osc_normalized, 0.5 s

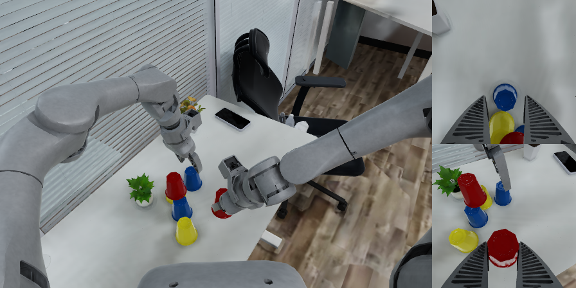R 455 -22 140, 43 25 -87, 50 -86 0, 56. L 637 88 109, 18 -14 -97, -65 -76 0, 71. Camera -56 3 899, 71 -1 -71, -2 -100 -2

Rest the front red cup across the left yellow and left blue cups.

[0.014, 0.200, -0.008, 0.002, -0.002, -0.001, 0.12, 0.001, 0.002, 0.000, 0.004, 0.000, -0.001, -0.20]
